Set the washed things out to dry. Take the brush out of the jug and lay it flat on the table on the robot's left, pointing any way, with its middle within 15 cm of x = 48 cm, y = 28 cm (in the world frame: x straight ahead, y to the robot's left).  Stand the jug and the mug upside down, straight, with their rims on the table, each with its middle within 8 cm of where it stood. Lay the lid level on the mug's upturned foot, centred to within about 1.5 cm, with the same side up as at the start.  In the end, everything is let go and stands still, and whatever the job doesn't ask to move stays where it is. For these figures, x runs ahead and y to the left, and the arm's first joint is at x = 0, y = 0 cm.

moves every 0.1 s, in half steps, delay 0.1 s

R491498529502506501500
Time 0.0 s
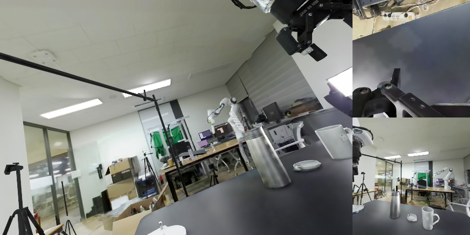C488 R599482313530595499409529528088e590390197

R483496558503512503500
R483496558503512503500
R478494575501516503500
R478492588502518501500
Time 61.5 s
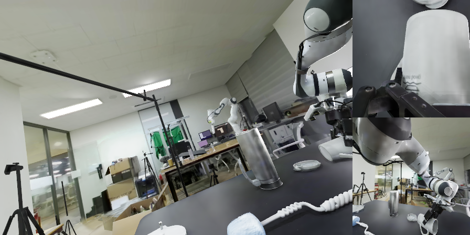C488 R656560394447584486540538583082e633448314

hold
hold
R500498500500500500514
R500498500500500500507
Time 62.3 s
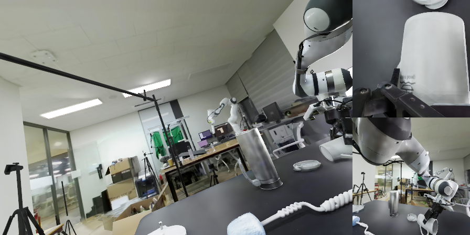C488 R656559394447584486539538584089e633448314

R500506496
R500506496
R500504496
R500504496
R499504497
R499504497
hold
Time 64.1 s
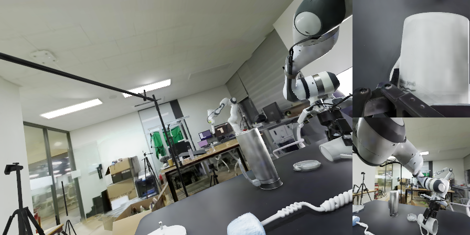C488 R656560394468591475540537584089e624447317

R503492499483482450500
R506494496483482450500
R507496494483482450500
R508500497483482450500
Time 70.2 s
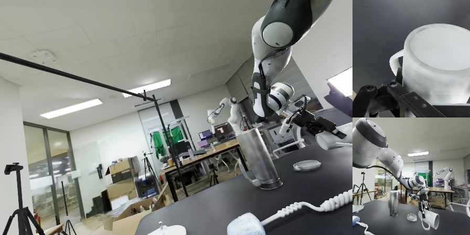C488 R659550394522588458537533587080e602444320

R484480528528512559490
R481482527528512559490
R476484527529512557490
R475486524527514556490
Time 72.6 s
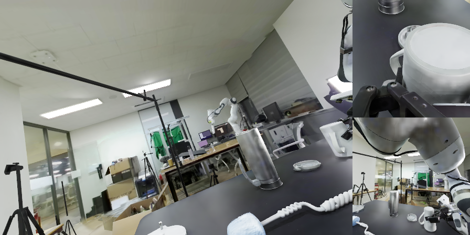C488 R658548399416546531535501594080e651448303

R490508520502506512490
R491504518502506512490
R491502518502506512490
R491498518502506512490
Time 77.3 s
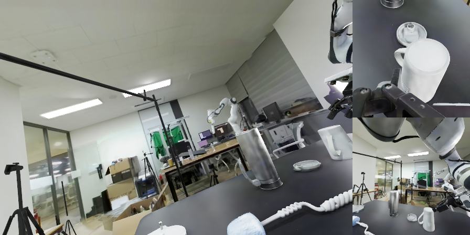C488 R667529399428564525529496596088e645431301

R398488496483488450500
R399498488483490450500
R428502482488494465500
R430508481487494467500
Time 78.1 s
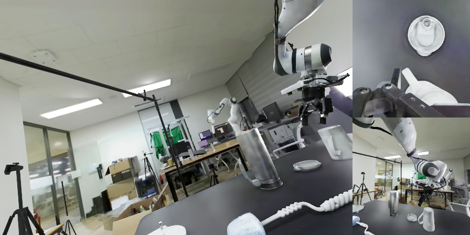C488 R642530400459590511515496599088e618411303

R440522489491494468500
R434530488492492467500e443482497
R438532488492494467500
R447532487491494468500
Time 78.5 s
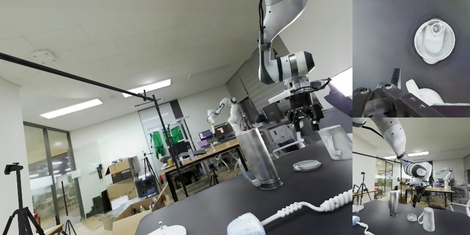C488 R633534399475597505509497600088e608408303

R451532489493496474500
R461530491494496476500
R471526491496498479500
R480524492495498481500
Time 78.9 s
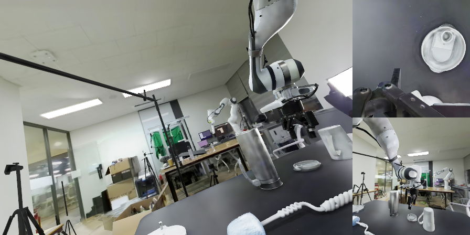C488 R625539397488599502505498600088e601407303

R484520496495498485500
R489520500496500488500
R493522501497500490500
R495524502497500490500
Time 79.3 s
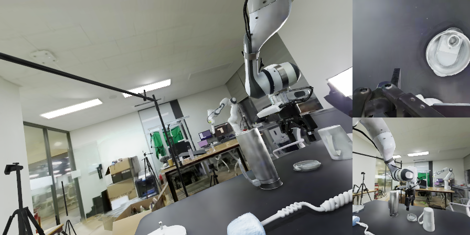C488 R623541396494600501503499600088e598407303

R494528504497500490500
R495526507497502490500
R496522509497502492500
R498518510498502495500
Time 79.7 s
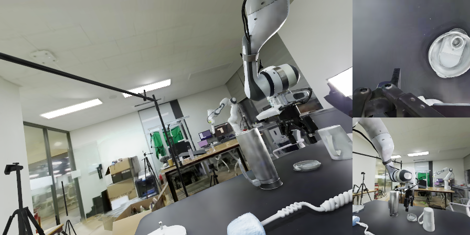C488 R622543395498600500502500600088e596408303

R501516509
R503514510
R503514510
R502512512
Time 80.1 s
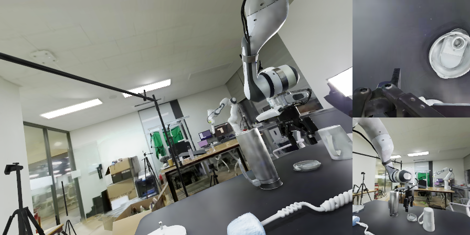C488 R622543395499600500502500600088e595408304

R499510513
R499506513
R498502510
R498500506
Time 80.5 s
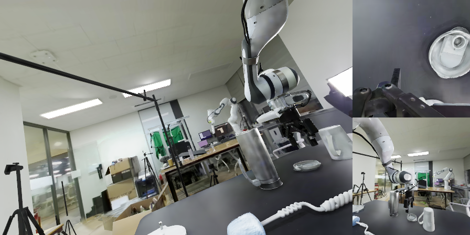C488 R622545396500600500503500600088e595410305

R497498503
hold
R497498497
R498498495
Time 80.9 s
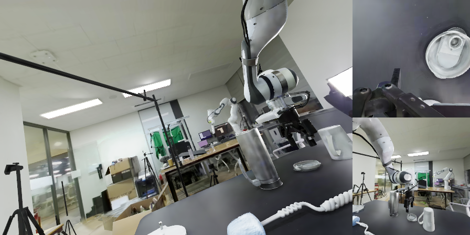C488 R622545397500600500503500600088e595410305

R500498496
R500498496
R500498496
R500498496
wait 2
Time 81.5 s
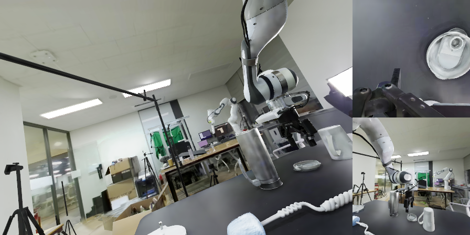C488 R622545396499600500503500600088e595410305

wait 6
R500516500500500500460
R502534501500500500460
R503558503500502500460
R507574505501502498460
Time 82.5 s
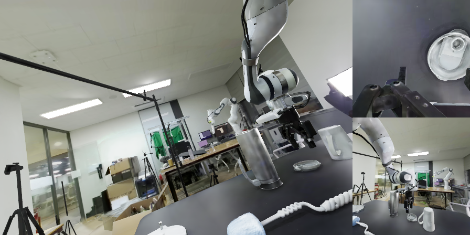C488 R622546396499600499503501600065e596411306

R509568510501502498460
R507566516503502497463
R505558519505502498474
R504552521507502499484
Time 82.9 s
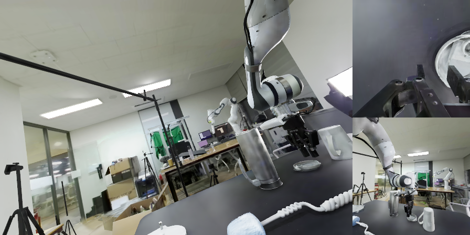C488 R622553394499600497503503600030e596414308

R503546519506502500494
R503540519
R503538519
R503536519
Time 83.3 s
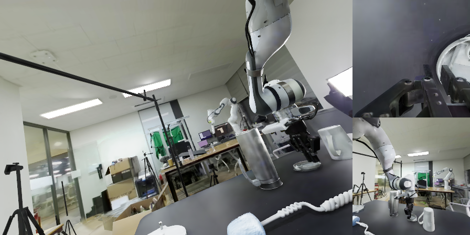C488 R622558395499600497503503600019e597417310

R503536519
R502538516
R502532516
R502528516
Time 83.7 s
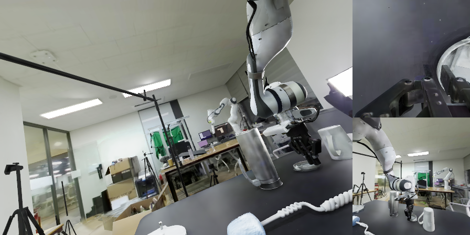C488 R622561395499600497503503600019e597419311

R504522517
R504518517
R502518516
R503518514
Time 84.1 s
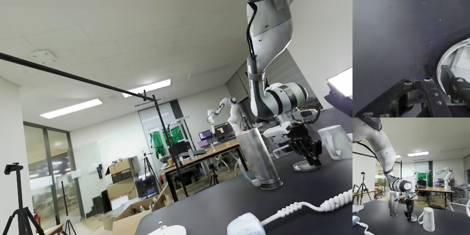C488 R622561395499600498504503600019e597420311

R502516512
R503512508
R502506505
hold
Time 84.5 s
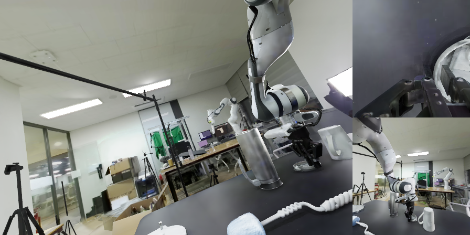C488 R622564397499600500505501600019e597421312

hold
R500496500
R501496498
R501498496
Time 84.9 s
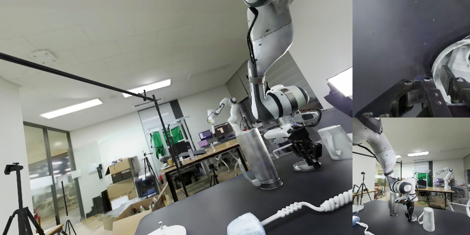C488 R623564397499600500504500600019e597422313

R500498496
R500498496
R500498496
R500498496
R500498496
R500498496
R498498495
R498498495
R498498495
R500498496
R500498496
R500498496
R499498497
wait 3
R498496499500500500481
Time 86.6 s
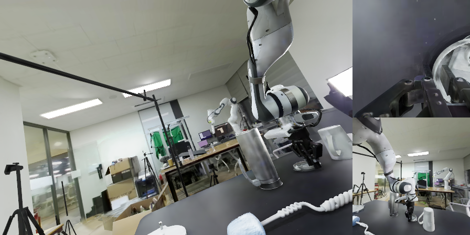C488 R623564397499600500504500600019e596422313

R498496499500500500481
R499498497500500500484
R499500497498500499492
R499502497498500499493
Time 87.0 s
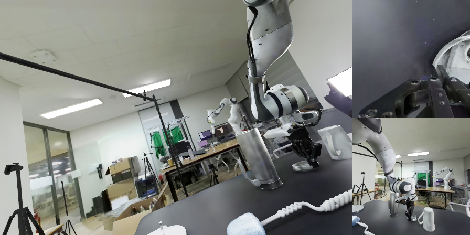C488 R623564397499600500504500600007e596422312

R500500500500500500493
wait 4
R502484501
R502470501
R500440500
R499414497
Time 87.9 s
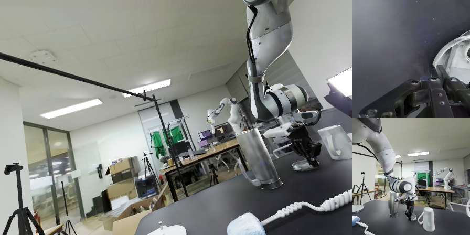C488 R623562397499600500504500600007e596420312

R498404495
R497404492
R499422491
R500442489
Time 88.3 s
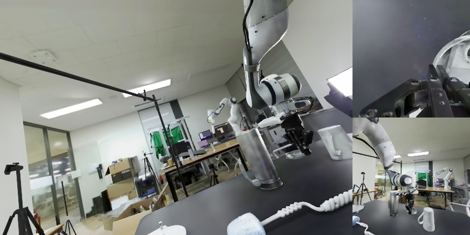C488 R622549398498600501504499600007e596414308

R502468490
R504486491
R505498493498502495493
R504500495498502495493
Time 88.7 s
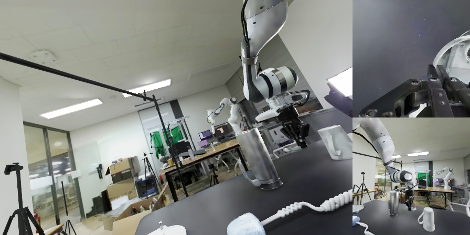C488 R622543397497600501503499600007e596410305

R503500497
hold
hold
hold
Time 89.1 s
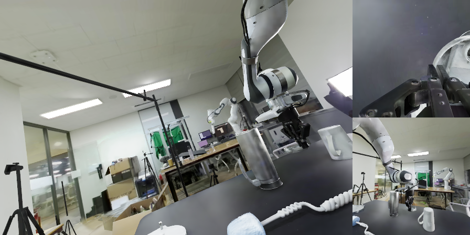C488 R622544397499600500504500600007e595409305

hold
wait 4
R506478502500504500493
R512454503500508500493
R541422499502522501493
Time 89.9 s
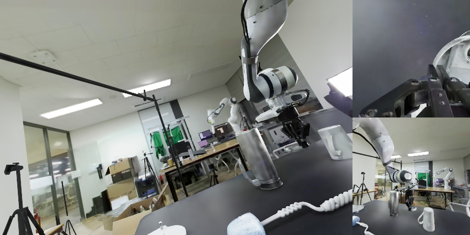C488 R623542397500600500506500600007e596408303

R568398497501534503493
R584406489501538503493
R588422484501538503493
R585442482501536503493
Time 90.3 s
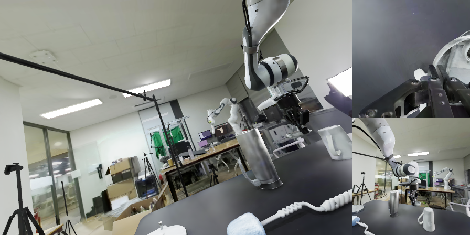C488 R635528397500600502523498597007e598404300

R557470486499526504493
R557484482499526504493
R562490480499526504493
R568490480499528504493
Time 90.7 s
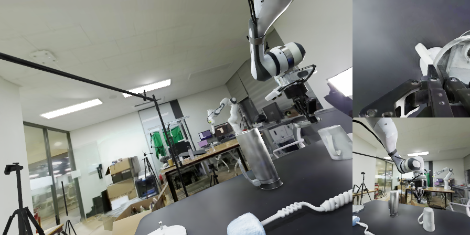C488 R644523394501600501535498594007e600401298

R565504479499526504493
R552514482499524504493
R530518489499518504493
R512530498500512504493
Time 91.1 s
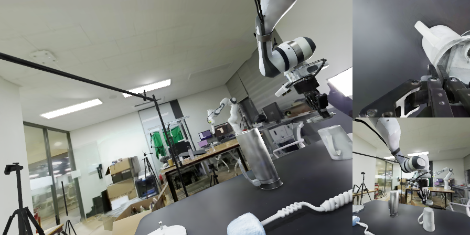C488 R655523389502600500547499588007e603401297

R501538507500506504493
R497542512500504504493
R498538514
R499536519
